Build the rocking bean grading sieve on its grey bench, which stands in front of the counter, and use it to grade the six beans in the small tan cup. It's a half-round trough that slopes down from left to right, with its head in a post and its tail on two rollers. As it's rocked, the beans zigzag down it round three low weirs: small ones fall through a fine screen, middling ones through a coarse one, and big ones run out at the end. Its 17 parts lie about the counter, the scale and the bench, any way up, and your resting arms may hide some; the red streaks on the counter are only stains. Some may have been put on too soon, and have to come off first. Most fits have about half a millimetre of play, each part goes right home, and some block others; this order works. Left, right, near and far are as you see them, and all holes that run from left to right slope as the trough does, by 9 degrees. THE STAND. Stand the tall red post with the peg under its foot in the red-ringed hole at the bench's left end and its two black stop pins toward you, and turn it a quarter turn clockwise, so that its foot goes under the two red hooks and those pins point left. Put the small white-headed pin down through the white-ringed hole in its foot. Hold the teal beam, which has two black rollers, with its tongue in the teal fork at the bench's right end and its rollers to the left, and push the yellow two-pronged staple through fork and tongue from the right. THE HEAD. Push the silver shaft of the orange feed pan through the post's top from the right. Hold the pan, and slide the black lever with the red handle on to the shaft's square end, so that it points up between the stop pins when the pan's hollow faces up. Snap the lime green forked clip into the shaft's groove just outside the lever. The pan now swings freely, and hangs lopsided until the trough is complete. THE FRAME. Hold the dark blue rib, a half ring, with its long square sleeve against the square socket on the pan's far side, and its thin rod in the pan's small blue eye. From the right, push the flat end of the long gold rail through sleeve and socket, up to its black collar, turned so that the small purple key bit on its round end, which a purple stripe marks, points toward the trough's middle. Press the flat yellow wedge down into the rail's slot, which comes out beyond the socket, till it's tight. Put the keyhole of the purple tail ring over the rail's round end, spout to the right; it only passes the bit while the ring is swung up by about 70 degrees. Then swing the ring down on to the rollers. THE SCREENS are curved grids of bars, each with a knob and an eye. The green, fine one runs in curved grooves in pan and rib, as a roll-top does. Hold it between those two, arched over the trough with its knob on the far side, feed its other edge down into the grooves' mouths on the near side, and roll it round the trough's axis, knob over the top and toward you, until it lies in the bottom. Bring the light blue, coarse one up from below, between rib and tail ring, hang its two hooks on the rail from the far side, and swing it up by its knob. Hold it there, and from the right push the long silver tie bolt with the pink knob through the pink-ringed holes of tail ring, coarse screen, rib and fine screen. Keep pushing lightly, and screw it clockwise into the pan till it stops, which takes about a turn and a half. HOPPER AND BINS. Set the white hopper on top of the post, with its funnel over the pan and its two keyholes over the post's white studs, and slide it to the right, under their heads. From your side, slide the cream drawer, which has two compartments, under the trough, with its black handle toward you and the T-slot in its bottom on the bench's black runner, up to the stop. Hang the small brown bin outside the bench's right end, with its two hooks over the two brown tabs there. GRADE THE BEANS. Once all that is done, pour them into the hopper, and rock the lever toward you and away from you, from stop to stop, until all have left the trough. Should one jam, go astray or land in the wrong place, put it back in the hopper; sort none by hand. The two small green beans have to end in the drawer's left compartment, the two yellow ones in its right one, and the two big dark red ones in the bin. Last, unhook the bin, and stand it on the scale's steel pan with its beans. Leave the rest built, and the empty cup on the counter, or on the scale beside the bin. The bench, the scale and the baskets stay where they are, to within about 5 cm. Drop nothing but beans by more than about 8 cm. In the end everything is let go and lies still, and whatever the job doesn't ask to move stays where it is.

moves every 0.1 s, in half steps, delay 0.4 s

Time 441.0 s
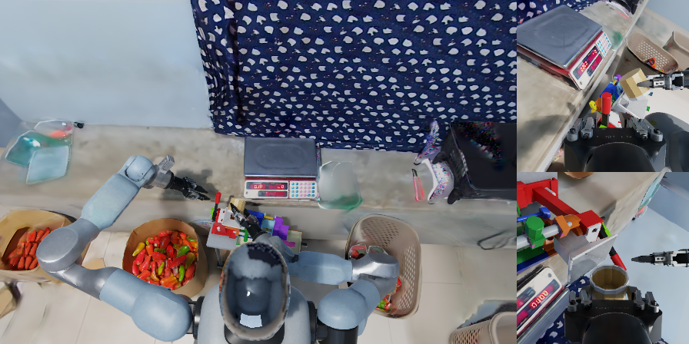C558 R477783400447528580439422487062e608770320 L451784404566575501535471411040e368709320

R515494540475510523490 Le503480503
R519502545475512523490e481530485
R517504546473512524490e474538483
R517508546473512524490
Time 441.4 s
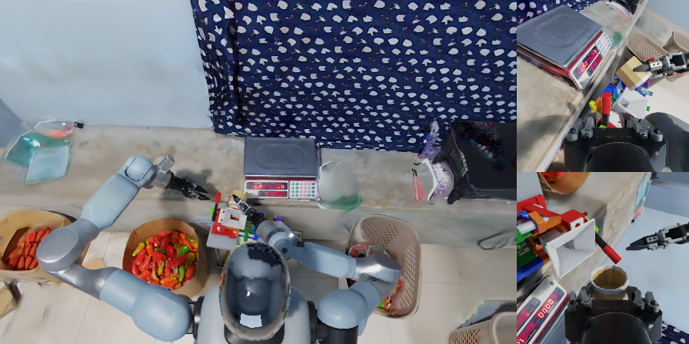C558 R479779405444538574450414507062e608771318 L451784404566575501535471411040e368709320

R519508548476514524490
R519510548476514524490
R519510548475514526490 Le505480503
R520510549475514526490e464530492 Le505478503
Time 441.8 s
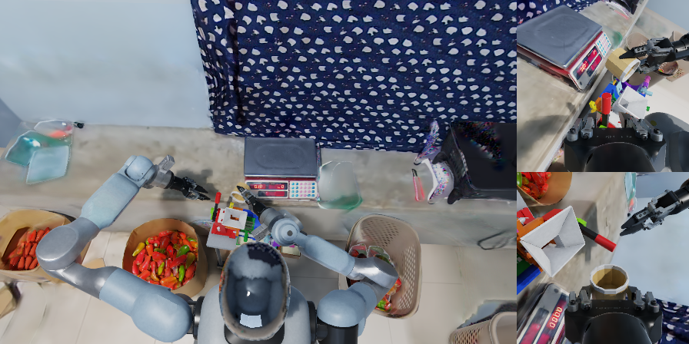C558 R482780413442543570466410528062e604776316 L451784404566575501535471411040e368707320

R520510549476514524490e459532494
R520512546473514524490
R520510546473514524490
R520508549476514524490
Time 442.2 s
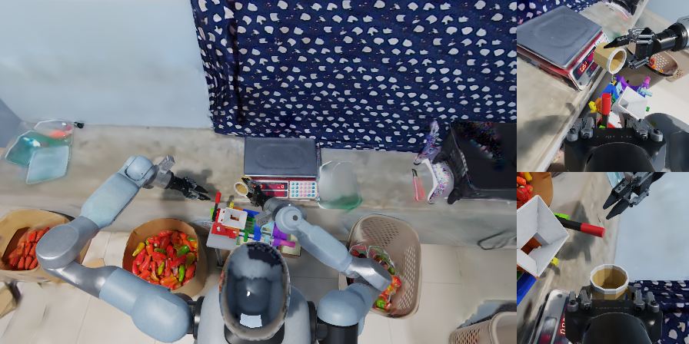C558 R486782423441545567486412546062e599780316 L451784404566575501535471411040e369705320

R519510548476514524490
R519510548473514524490e454518509 Le505482503
R519510548473512524490e453516513 Le505480503
R519508548475514526490
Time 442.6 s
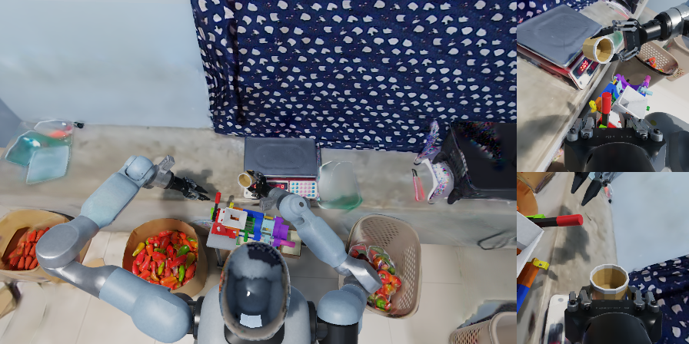C558 R489785431439546564506422563062e591785316 L451784404566576501535471411040e369704321

R521510548475514526490
R516506548475512526490
R520508549473514524490 L513516499501500501500
R519508548475514526490 L527528503503498503500
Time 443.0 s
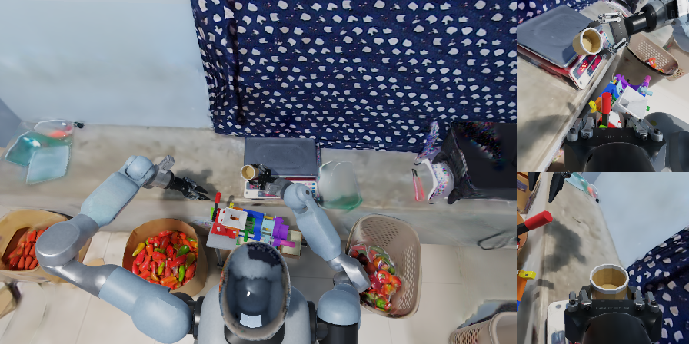C558 R492788440436547561525438575062e583788319 L451784404566575501535471411040e370702321

R517508546476514524490 L537536496
R517510546473512524490 L536538495500500500500
R516508548475512526490e487480533 L534538496e514492522
R520510549475514526490e491480532 L534536496e516492526
